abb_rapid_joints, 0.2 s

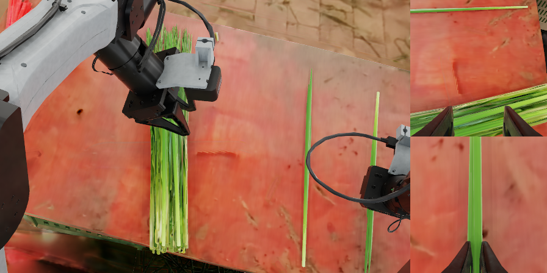R joints -27 102 62 -27 -11 -21, 364 -330 53, 42 0 -91, -6 -100 -3, 9. L joints -9 108 93 -69 39 79, 353 16 171, -2 -64 -77, -100 1 2, 42. Camera 4 -9 718, 51 -2 -86, 19 -97 13
T_ROB_R: MoveAbsJ [-27.2,102.3,61.6,-26.8,-11.2,-21.4], vmax, fine, tool0;
T_ROB_R: g_MoveTo 9.5;
T_ROB_L: MoveAbsJ [-9.1,107.9,92.5,-68.6,39.1,78.9], vmax, fine, tool0;
T_ROB_L: g_MoveTo 42.0;

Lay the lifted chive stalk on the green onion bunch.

T_ROB_R: MoveAbsJ [-26.9,97.9,66.4,-32.0,-12.9,-24.3], vmax, fine, tool0;
T_ROB_R: g_MoveTo 7.9;
T_ROB_L: MoveAbsJ [-9.5,107.3,92.6,-68.6,39.1,77.8], vmax, fine, tool0;
